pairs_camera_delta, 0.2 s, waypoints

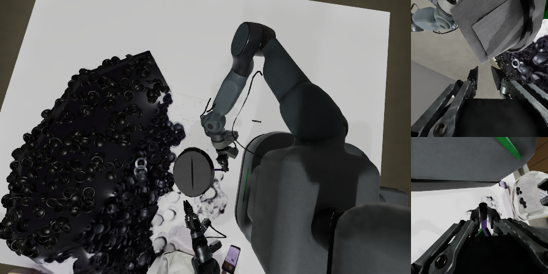R 107 171 1028, 21 82 53, -41 57 -71, 18. L -88 299 896, -35 -92 19, -44 34 83, 29. Camera 1187, 0 -12 -99

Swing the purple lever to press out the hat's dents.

R: position x=-6 y=+3 z=+24 rotation rx=-0.9 ry=-8.9 rz=+1.0 grip=-18 | L: position x=+0 y=+0 z=+0 grip=+1
